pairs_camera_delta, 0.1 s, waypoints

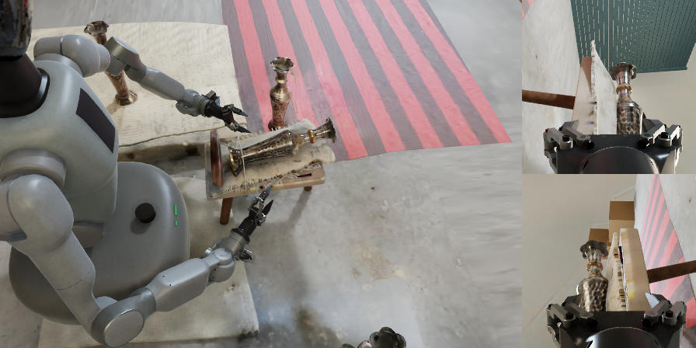R 36 69 1272, 56 -72 42, 7 54 84, 95. L -51 -195 1459, 85 39 -35, -9 -55 -83, 95. Camera 1383, 0 -56 -83

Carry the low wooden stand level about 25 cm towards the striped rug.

R: position x=+0 y=+6 z=+2 rotation rx=-0.6 ry=+0.1 rz=+0.4 grip=+1 | L: position x=-3 y=+1 z=+8 rotation rx=+0.9 ry=-1.0 rz=+0.4 grip=+1
